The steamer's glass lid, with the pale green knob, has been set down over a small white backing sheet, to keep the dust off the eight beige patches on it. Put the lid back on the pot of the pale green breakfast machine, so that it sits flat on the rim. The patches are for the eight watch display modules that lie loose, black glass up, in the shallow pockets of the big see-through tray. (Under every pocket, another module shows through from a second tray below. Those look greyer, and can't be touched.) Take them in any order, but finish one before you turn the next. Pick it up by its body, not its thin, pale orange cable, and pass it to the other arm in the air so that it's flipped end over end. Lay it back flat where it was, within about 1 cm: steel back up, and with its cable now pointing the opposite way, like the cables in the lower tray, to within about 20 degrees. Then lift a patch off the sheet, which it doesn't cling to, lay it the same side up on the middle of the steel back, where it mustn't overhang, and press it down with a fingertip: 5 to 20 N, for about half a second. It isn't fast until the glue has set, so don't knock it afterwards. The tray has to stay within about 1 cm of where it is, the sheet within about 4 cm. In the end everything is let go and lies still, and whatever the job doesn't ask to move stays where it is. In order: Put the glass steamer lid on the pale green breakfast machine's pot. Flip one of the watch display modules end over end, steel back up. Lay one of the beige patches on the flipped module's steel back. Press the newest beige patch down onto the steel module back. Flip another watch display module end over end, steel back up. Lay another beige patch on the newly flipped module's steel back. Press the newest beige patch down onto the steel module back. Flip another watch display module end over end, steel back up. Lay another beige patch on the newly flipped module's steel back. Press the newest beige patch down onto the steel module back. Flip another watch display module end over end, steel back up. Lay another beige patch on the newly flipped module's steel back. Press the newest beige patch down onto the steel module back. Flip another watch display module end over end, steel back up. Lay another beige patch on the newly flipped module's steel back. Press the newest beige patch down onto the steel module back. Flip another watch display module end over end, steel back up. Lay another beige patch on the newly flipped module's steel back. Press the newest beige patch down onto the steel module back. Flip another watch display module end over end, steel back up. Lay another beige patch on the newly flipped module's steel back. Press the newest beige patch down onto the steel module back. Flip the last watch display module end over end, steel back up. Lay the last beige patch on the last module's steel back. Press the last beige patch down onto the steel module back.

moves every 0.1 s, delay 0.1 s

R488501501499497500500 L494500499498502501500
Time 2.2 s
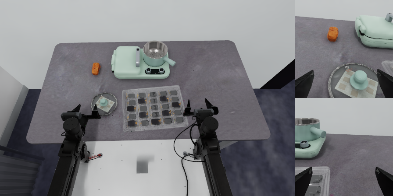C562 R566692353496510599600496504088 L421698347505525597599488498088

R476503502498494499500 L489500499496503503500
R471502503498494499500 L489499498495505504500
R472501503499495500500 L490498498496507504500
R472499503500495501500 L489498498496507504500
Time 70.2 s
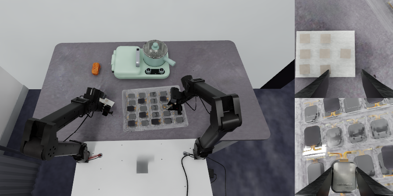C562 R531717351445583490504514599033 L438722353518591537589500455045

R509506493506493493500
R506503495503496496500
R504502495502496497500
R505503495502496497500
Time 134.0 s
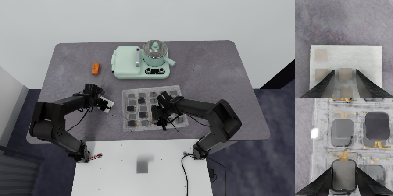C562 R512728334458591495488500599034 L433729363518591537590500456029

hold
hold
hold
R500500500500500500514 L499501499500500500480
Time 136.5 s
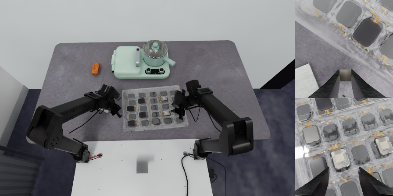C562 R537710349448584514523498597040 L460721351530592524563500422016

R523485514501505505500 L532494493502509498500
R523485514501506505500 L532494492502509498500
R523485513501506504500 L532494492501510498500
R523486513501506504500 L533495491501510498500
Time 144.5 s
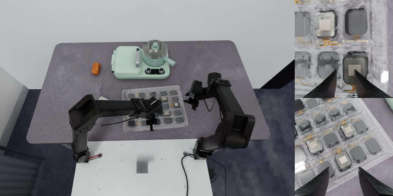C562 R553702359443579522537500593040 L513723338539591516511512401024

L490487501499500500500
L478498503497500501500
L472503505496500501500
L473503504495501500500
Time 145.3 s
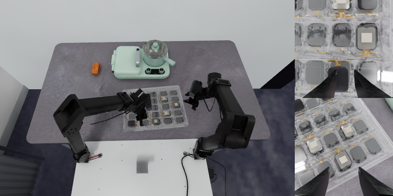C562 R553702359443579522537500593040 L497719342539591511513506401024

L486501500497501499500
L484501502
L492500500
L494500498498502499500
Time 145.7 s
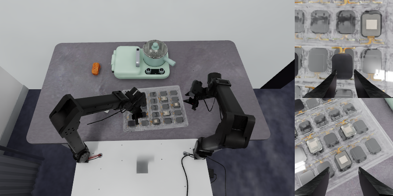C562 R553702359443579522537500593040 L492720343539591509514504401024

L493500499497502499500
L492500500
L493500499
L493500498
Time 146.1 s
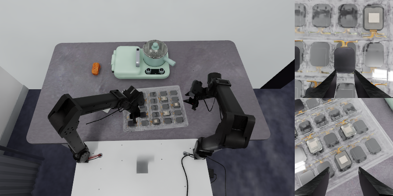C562 R553702359443579522537500593040 L489720344540591507513502401024

L493499498498501499500
L494499498
L497499498
L500499497
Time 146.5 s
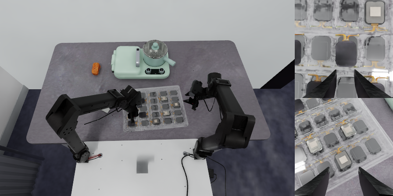C562 R553702359443579522537500593040 L487721344540591507514501401024

L501499497
L501499497
L501499497
L501499497
L500499498
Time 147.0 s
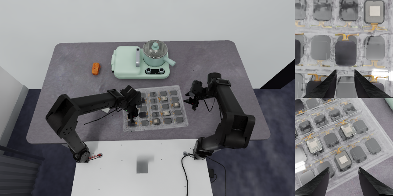C562 R553702359443579522537500593040 L487721344540591506513501401024

hold
hold
hold
hold
L506505501500499500519
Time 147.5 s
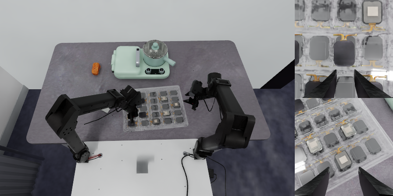C562 R553702359443579522537500593040 L487720343541591505513500401024

L510509502500499500519
L513510502500498500511
L512507504
L508504504
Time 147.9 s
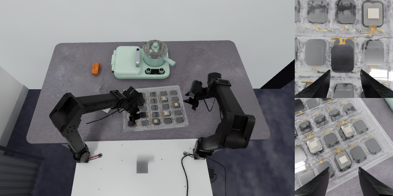C562 R553702359443579522537500593040 L490724343541591504513499401042

L505505504
L504506504
L504508503
L503508503
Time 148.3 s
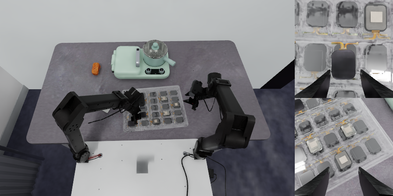C562 R553702359443579522537500593040 L492726344541591505514499401042

L503509502
L502506502
L501503501
L500502502
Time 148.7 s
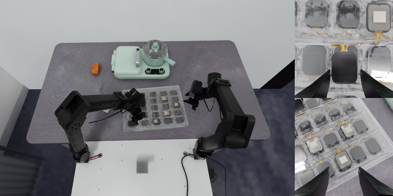C562 R553702359443579522537500593040 L492727344541591505514499401042

L500502501
L500502501
L500502501
hold
hold
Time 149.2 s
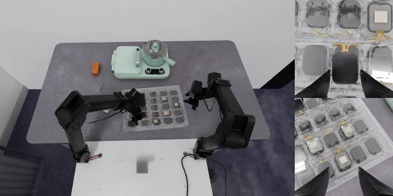C562 R553702359443579522537500593040 L492728344541591506514500401042

hold
R500500500500500500514 L500500500500499500485
R500500500500500500514 L500500500500499500485
R500500500500500500508 L500501501500500500491
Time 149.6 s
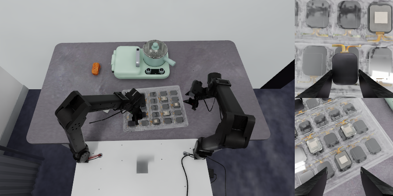C562 R553702359443579522537500593049 L492728344541591506515500401035

L499500501500500500494
L499500501500500500494
L499500501500500500494
R492498500496503505500 L500497500500500500504
R485496501493506510500 L500493500
R480495501490508513500 L500484500496496495500
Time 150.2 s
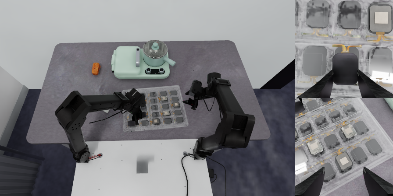C562 R550701359440577521539506592054 L492727344540591506515500401034

R479494502489508513500 L501475501491491490500
R479494502489508513500 L503474503488488486500
R479494502489508513500 L503479502486488485500
R480495502489508513500 L504481503486489485500
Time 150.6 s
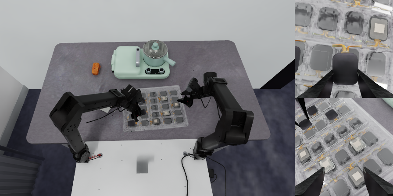C562 R543699359430570517545525586054 L492720346552586502527486405034

R480495502489508514500 L504482503487489484500
R480495502489509514500 L504481503487489484500
R479495502489509513500 L504481504487488484500
R479495502489508513500 L504481505487488484500
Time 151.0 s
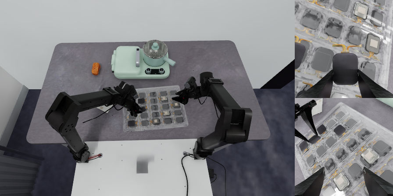C562 R536697359422561515548542577054 L492716347564577499536469412034

R480495502490508513500 L504481505488489484500
R480494502490508513500 L504480505488489484500
R480494503490508513500 L504479505488489484500
R480493504490508513500 L504479505488488484500
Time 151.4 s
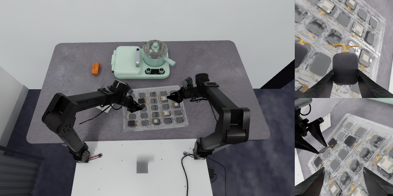C562 R527696359414548516546562563054 L492711350578562501543447427034

R481493504490509513500 L504480506488488484500
R481493505490509513500 L504479507488489483500
R481492505490509513500 L503478507488489483500
R481492505490508513500 L502478506488489484500
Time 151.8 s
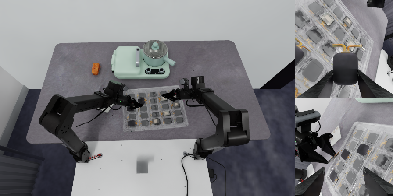C562 R520694360409536519541578548054 L492706352588547506542429443034

R481491506491508513500 L502478507488488484500
R481491506491509513500 L502478508489488484500
R481492506491509513500 L502478508489489484500
R481492507491510512500 L502477508489489484500
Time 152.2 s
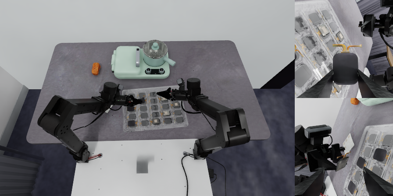C562 R512692360405524522530589533054 L492701354594532515535415461034

R482492508491510512500 L501478507489489484500
R482491508491511513500 L501480508488488484500
R483491507490511514500 L501480509489487485500
R483490507491511514500 L501479508489487485500
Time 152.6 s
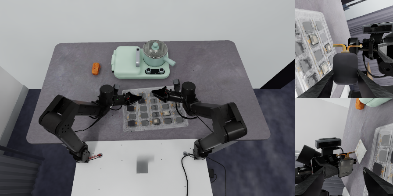C562 R504690361405514529519597517054 L492695357595518526523405480034

R483490507491511514500 L500479508489488485500
R485491506492510512500 L500482507490489486500
R488492505493509511500 L500484506491490487500
R492493505495507509500 L500486504493493490500
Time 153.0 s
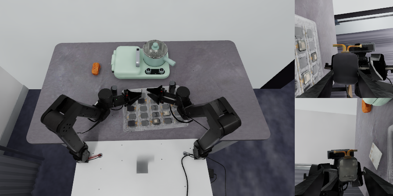C562 R498688361407504536506600503054 L492690359592507538509401495034

R494495505496506507500 L500487504495494492500
R494496505498505504500 L500491502497496494500
R493497505500504502500 L500492501499497496500
R493496505502503501500 L500494500
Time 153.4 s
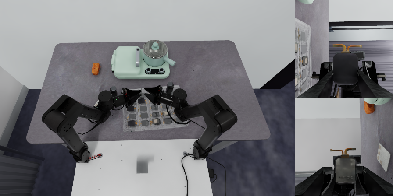C562 R495687362408502539501600498054 L492688360590503543502400501034

R494497505502502501500 L501495500
R496497504502502501500 L501495499
R495498504501503501500 L501495499
R494497504501503501500 L501495499
